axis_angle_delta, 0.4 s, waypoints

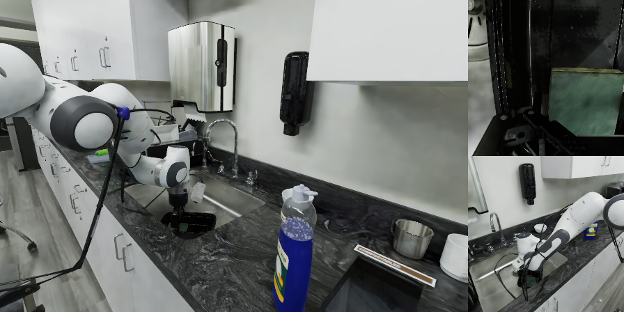R 668 276 -125, -2 2 -100, -70 -71 0, 79. Camera 231 -472 437, 68 68 -28, 72 -70 3

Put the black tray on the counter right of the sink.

position: -0.6 -2.6 6.6; rotation: 0.67 -0.74 -0.08 6.9; gripper: 5.7
